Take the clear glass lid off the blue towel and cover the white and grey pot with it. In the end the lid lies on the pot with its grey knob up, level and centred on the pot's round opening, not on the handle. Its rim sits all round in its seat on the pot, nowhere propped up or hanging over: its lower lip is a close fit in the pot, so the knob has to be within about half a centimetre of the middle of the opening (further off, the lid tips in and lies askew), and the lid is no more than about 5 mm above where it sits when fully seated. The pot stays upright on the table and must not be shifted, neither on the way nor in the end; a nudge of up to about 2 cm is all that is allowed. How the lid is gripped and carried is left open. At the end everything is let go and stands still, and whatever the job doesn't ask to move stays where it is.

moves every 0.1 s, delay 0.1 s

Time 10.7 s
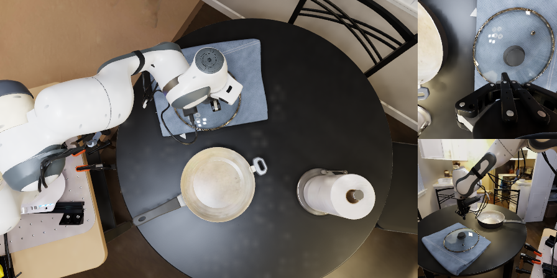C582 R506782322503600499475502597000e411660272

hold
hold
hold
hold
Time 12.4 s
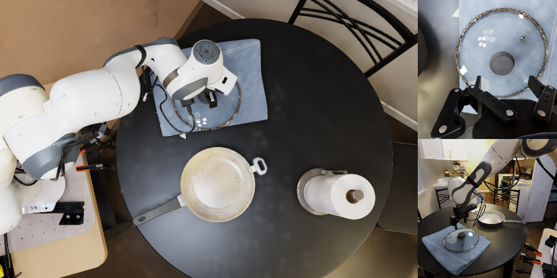C582 R502793331500600499473501596088e415666277

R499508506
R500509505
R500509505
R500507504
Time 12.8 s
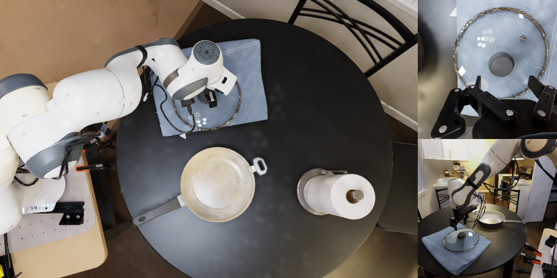C582 R501795332500600499473501596088e416668278

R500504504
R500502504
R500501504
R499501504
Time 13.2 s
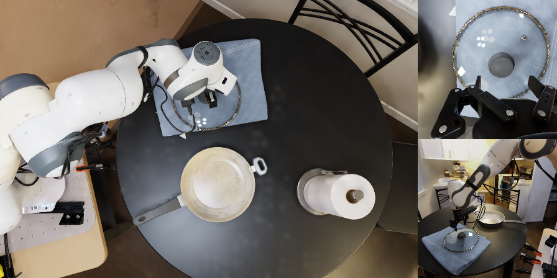C582 R502797332500600499473501596088e416668278

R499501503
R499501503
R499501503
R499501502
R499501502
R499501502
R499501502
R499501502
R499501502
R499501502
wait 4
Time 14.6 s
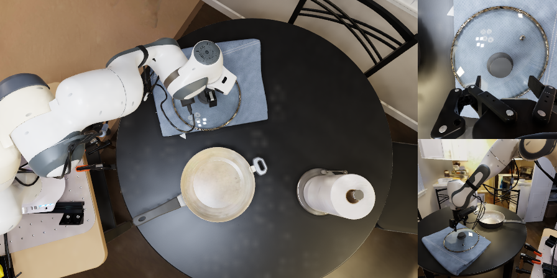C582 R501797333500600499473501596088e416669278

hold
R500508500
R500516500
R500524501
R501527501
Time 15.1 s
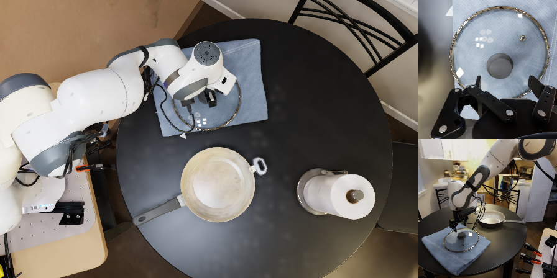C582 R501799333500600499473500596088e417670279

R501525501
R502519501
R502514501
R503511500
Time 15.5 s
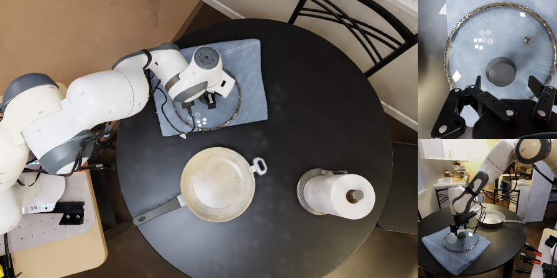C582 R501806333499600500473500596088e419673280

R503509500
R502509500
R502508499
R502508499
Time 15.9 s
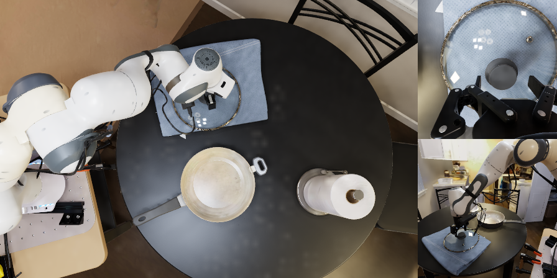C582 R501809333499600500473500596088e420675281

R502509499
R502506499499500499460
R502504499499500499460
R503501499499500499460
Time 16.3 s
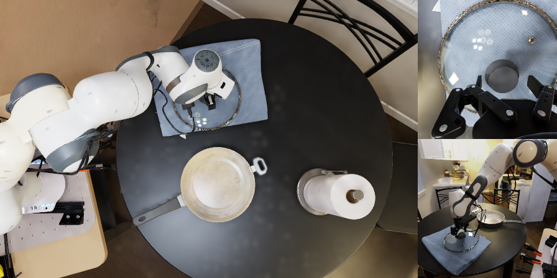C582 R501811333499600500473500596080e421676281

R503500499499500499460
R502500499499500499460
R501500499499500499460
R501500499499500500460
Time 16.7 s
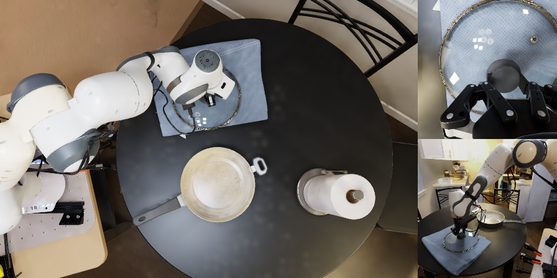C582 R501812333499600500473500596053e421677281

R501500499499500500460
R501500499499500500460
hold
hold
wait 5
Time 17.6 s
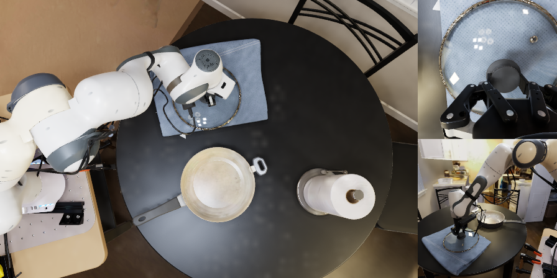C582 R501812333499600500473500596053e421677281

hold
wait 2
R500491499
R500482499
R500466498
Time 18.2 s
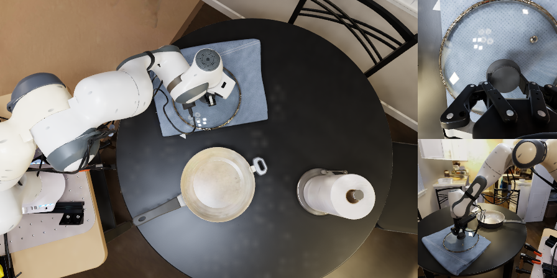C582 R501811333499600499473501596053e421677282

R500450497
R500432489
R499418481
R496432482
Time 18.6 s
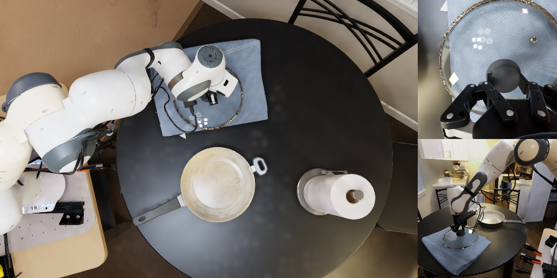C582 R503803332499600498474502597053e419674280

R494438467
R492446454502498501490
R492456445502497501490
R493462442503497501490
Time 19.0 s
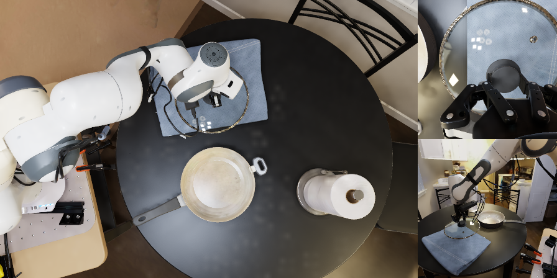C582 R506789325500600497476503597053e415665275

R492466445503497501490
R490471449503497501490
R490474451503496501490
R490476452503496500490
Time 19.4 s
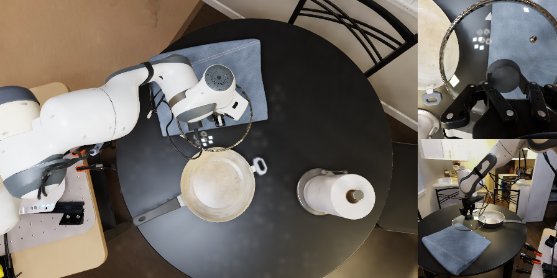C582 R508783308499600497476502597053e413660268

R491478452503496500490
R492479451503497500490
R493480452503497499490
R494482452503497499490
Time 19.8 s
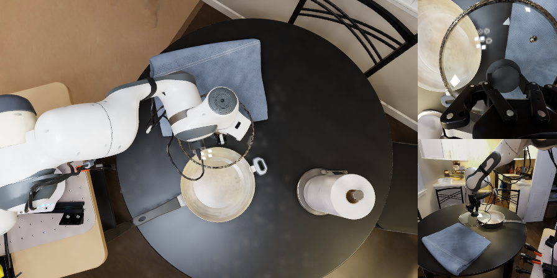C582 R509781293498600497476502597053e411657263

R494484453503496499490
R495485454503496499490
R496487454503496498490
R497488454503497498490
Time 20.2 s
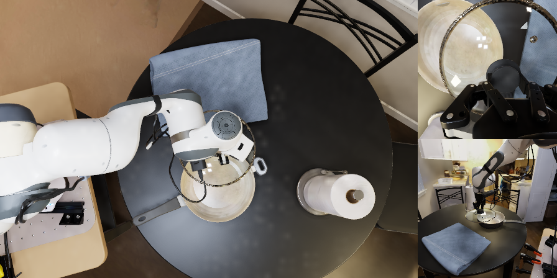C582 R510781278497600497476502597053e411656259

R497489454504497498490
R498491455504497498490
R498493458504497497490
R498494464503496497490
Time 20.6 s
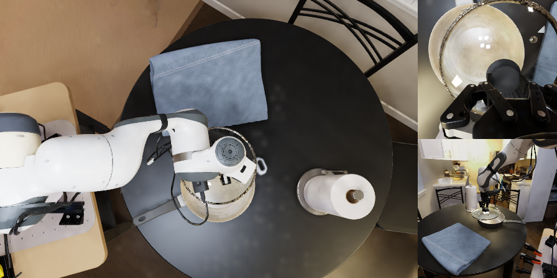C582 R512782263496600497476502597053e412656255

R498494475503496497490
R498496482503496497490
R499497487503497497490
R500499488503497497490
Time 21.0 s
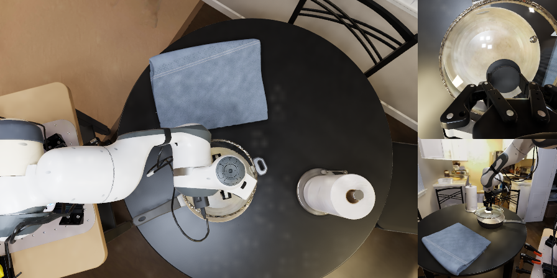C582 R512783254496600498476501597053e412656252

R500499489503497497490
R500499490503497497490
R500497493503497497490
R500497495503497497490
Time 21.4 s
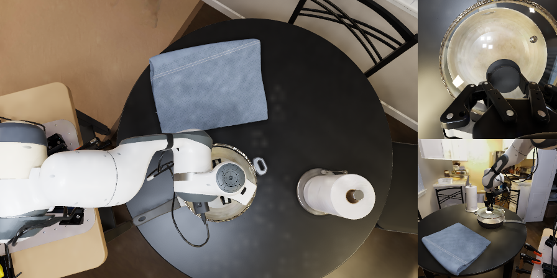C582 R512785250496600498476501597053e413656251

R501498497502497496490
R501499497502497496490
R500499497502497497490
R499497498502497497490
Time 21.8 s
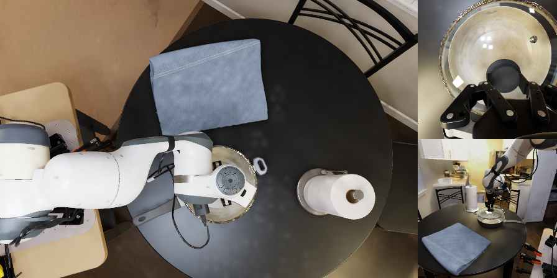C582 R512787249496600498476501597053e414657250

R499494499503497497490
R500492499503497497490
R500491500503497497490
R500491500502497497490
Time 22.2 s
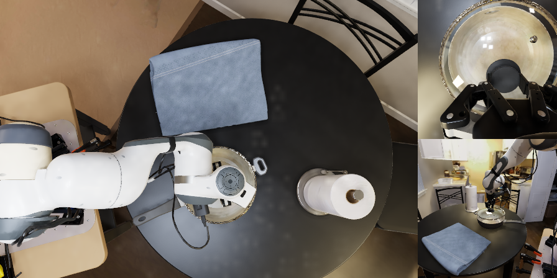C582 R512788249496600498476501597053e415658250

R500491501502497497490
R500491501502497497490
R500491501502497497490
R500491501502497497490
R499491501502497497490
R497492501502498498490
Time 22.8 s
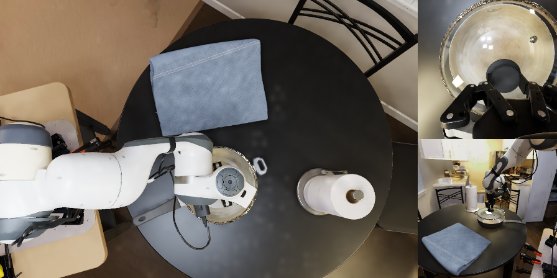C582 R513788248497600498474501597053e414658250

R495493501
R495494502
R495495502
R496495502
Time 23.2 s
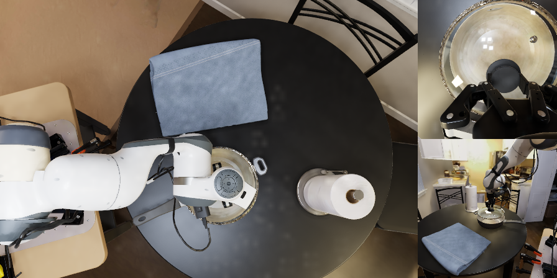C582 R513787248498600499473501596053e414657250

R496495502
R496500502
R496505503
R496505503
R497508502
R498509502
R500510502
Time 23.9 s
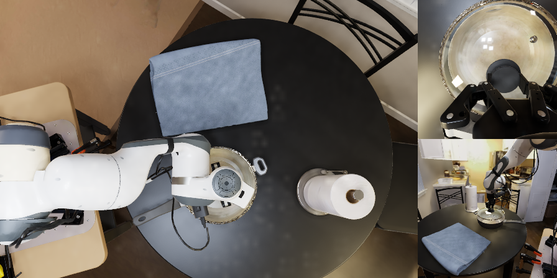C582 R512788248498600499473501596053e414657250

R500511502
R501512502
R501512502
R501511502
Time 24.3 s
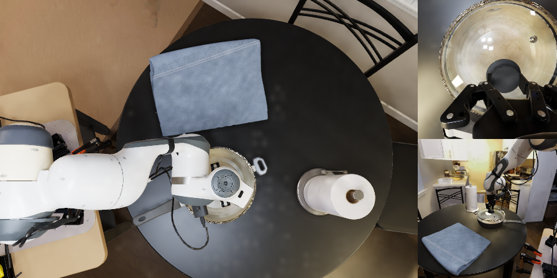C582 R512791249498600499473501596053e415658250

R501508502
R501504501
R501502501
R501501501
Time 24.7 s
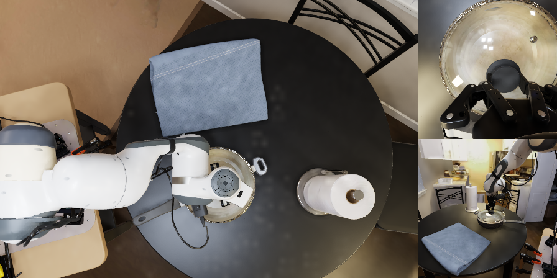C582 R512793248498600499473501596053e416659250

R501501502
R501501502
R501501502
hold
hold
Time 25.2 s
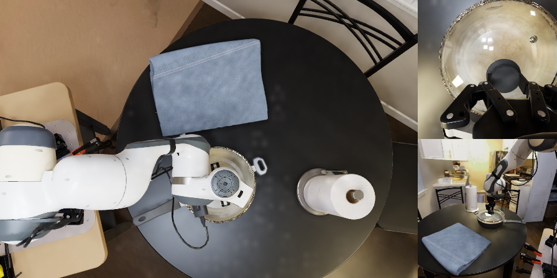C582 R512793249499600500473500596053e416659250

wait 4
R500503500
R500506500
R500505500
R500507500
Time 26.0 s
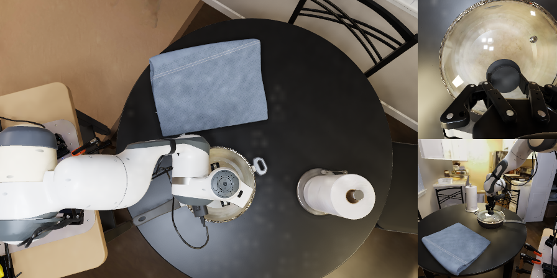C582 R512794249499600500473500596053e416659250

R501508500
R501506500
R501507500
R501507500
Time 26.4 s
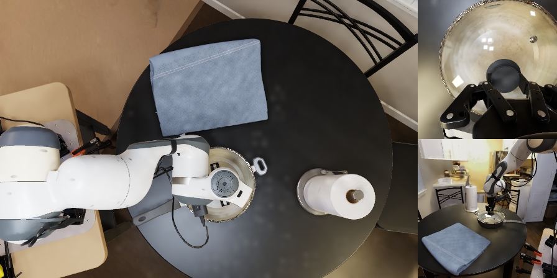C582 R512796249499600500473500596053e417660250

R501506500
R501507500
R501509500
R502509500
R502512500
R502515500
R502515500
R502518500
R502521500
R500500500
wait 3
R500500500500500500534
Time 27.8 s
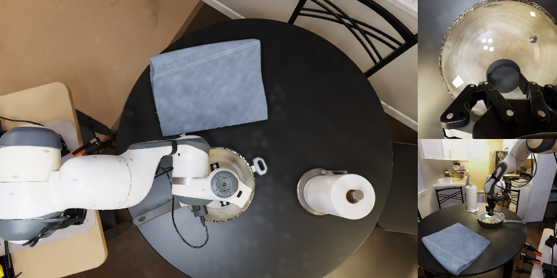C582 R512797249499600500473500596053e418661250

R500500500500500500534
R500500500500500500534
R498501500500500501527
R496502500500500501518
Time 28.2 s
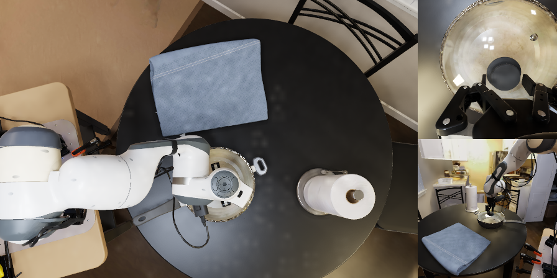C582 R513796249500600500473500596075e418661250

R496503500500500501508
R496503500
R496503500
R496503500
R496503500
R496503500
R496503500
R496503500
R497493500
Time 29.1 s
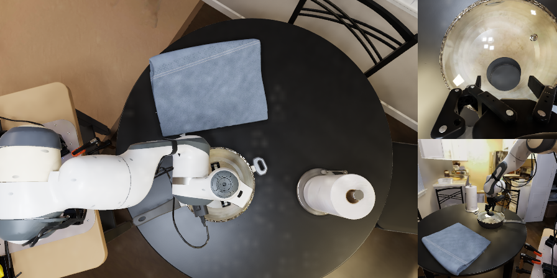C582 R512797249499600500473500596088e418661250

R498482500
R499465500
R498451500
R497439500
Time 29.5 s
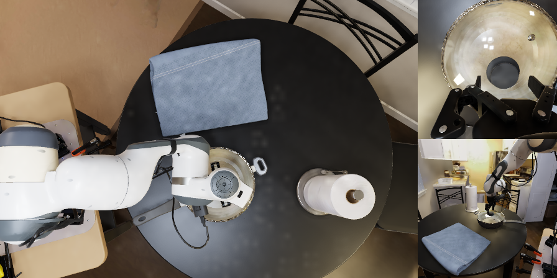C582 R512793249500600500473500596088e416659250

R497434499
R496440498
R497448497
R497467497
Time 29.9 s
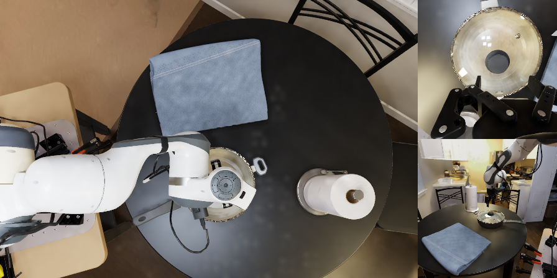C582 R512776250500600502473498596088e408653249

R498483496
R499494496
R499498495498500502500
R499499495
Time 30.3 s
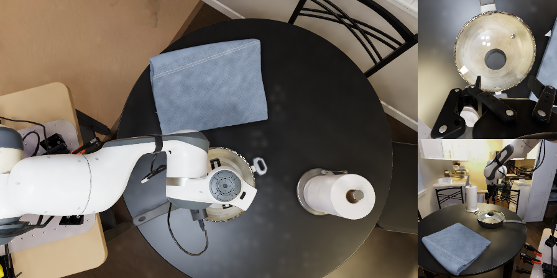C582 R512770250500600502473498596088e405650248

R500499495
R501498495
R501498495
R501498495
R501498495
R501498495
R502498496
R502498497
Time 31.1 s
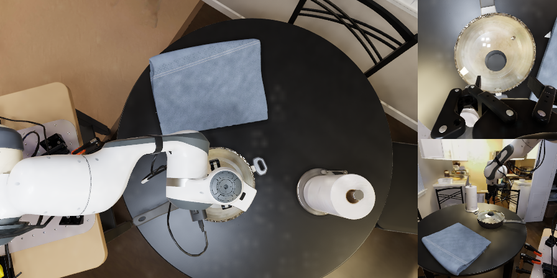C582 R511770249499600502473498596088e405650248

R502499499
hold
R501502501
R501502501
